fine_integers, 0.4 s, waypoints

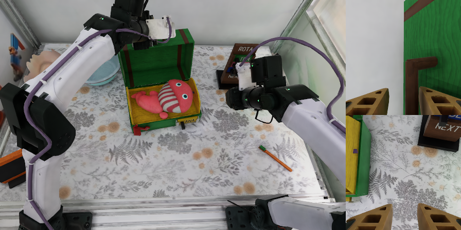R 353 -246 167, 57 9 -82, 17 -99 1, 24. L 555 21 256, 73 -37 -57, -65 -13 -75, 29. Camera -5 1 702, 48 -7 -88, -4 -100 6
35327,-24616,16708,-29411,-2550,-9366,2351,55510,2126,25643,-17607,18363,-12511,2906

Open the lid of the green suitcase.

35314,-24619,16701,-29413,-2550,-9363,2384,53074,3025,27113,-17665,18298,-12429,2900
